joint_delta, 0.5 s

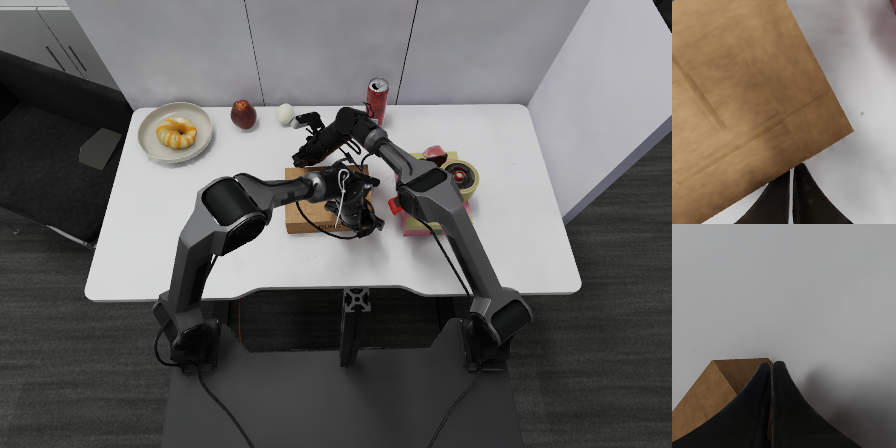R joints 34 151 -133 37 57 -23, 441 104 58, 2 63 -78, 64 -61 -47, 0. L joints -54 120 -82 -3 45 -23, 258 -47 51, 4 -18 -98, -45 -88 14, 0. Camera -187 14 934, 46 -1 -89, 0 -100 1

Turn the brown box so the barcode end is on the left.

R501497433447528530500 L493485502503515491500
